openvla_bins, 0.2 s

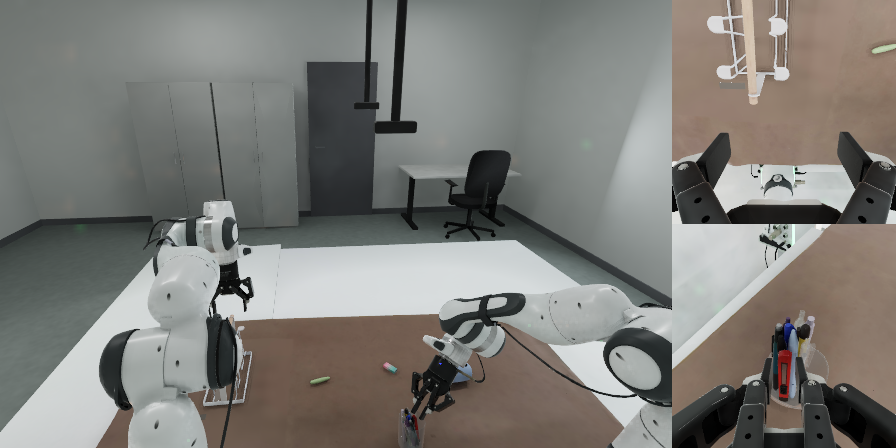R 234 531 987, -56 81 -18, -65 -28 71, 24. L -324 271 1072, 5 97 22, 99 -7 11, 88. Camera 976, 0 -93 -36

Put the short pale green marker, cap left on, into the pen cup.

128 128 128 128 128 128 70 128 128 128 128 128 128 254
